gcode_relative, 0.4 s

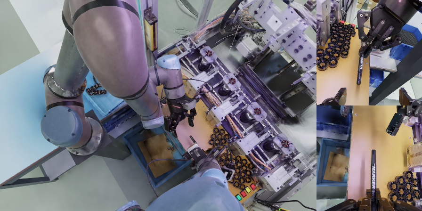R 359 -73 285, 28 21 -93, 96 0 29, 10. L 343 46 307, -21 -70 -68, -96 -1 30, 88. Camera 175 -14 1178, 16 23 -96, 83 -56 0

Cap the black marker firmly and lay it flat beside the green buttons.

T1 G91 G1 X0.0 Y0.0 Z0.0 A0.0 B0.0 C0.0 S0.0
T2 G91 G1 X1.9 Y6.5 Z-1.5 A0.6 B0.8 C1.6 S87.4
